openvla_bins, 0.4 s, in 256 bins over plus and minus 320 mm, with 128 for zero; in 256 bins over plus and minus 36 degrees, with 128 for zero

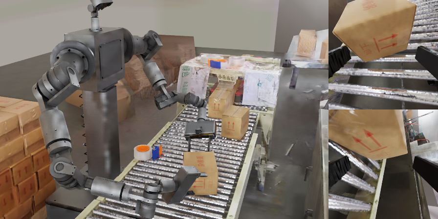R 147 322 1535, 64 12 76, 50 -82 -30, 96. L 178 205 1830, -14 77 -62, -95 9 32, 96. Camera 925, 0 -94 -34

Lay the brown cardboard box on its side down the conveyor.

126 126 123 128 128 128 255 128 123 131 128 128 128 255
